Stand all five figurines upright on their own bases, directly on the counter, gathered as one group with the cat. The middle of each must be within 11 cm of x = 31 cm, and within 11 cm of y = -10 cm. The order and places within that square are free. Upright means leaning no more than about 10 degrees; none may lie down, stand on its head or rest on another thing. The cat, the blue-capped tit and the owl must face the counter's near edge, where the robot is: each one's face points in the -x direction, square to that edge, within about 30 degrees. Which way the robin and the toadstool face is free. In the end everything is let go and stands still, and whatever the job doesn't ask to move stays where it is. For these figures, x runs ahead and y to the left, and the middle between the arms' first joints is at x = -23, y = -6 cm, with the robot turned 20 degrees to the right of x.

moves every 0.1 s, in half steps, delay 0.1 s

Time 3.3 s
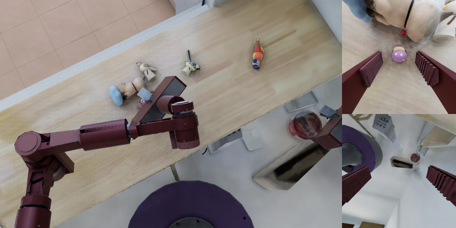C580 R617744287499600499568501573092e682718249 L486758308466591525559500581053e426702264

L498502500500500500464
L500500500500500500487
L500500500500500500494
L500500500500500500494
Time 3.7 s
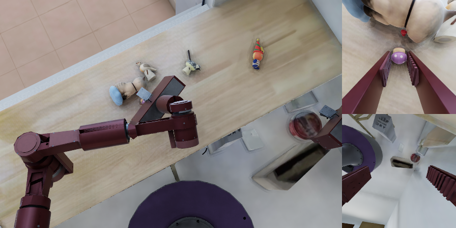C580 R617744287499600499568501573092e682718249 L485759308466591525559500581024e425702264

L500500500500500500494
L500502500500500500504
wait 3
L500472500
L500442500
L496454497488530512500
L495476493476558525500
L495488491474562529500
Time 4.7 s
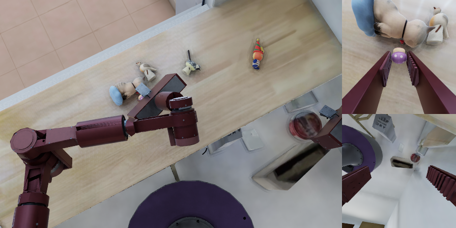C580 R617744287499600499568501573092e682718249 L484751308464590524571509570024e425697266

L495494491472564528500
L495496493470562528500
L495496493470562528500
L495496491468562528500
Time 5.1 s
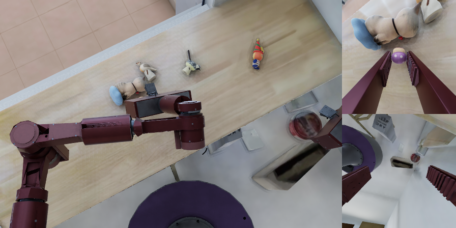C580 R617744287499600499568501573092e682718249 L483750306456587524589539522024e428689269

L495496491466560527500
L495496491464560527500
L495498491464560527500
L495498491464558527500
